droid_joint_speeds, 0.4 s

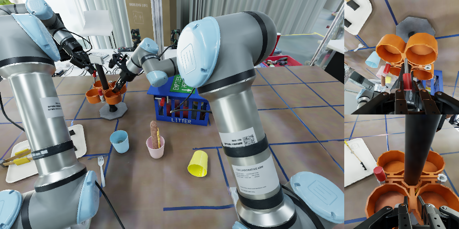R joints 116 -51 81 -150 -58 -46, 599 234 150, 11 66 -75, 99 -17 1, 22. L joints -72 -132 -50 -128 65 314, 644 329 238, -42 -58 -69, 90 -37 -24, 16. Camera -144 -25 651, 73 -3 -68, -6 -100 -2

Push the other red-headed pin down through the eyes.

[0.00, 0.00, 0.00, 0.00, 0.00, 0.00, 1.00, -0.04, -0.03, 0.01, 0.01, -0.15, 0.24, 1.00]
